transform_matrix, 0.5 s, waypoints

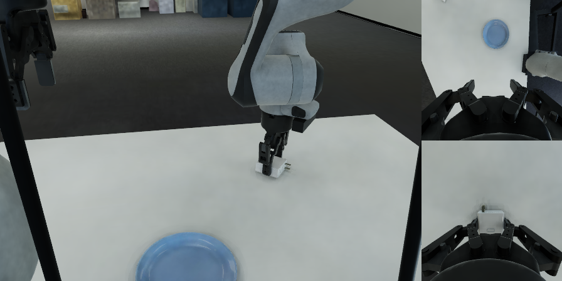R 587 -174 19, 0 0 -100, -80 60 0, 56. L 324 245 330, -3 1 -100, -100 2 3, 85. Camera -131 41 499, 87 -7 -49, -8 -100 0
right matrix: -0.603 -0.798 -0.003 0.587 -0.798 0.603 0.002 -0.174 0.000 0.004 -1.000 0.019; gripper: 0.056
left matrix: -0.023 -0.999 -0.026 0.324 -1.000 0.023 0.015 0.245 -0.014 0.026 -1.000 0.330; gripper: 0.085

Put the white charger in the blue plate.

right matrix: -0.603 -0.798 -0.002 0.551 -0.798 0.603 0.002 -0.151 -0.001 0.003 -1.000 0.071; gripper: 0.017
